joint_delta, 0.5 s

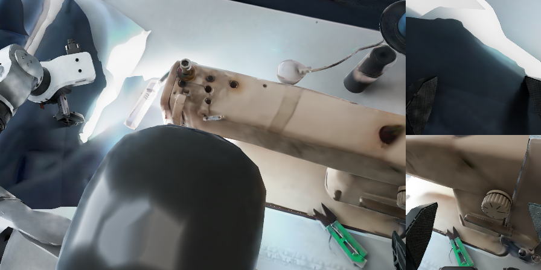R joints 23 -20 -69 -36 31 42 74, 162 -280 194, 88 37 -28, 38 -93 -5, 82. L joints -39 70 -38 24 -15 22 -59, 294 290 36, 25 -23 -94, -83 -55 -8, 81. Camera -6 -28 763, 37 10 -92, 26 -97 0

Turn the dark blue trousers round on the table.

L509483480440501539505501
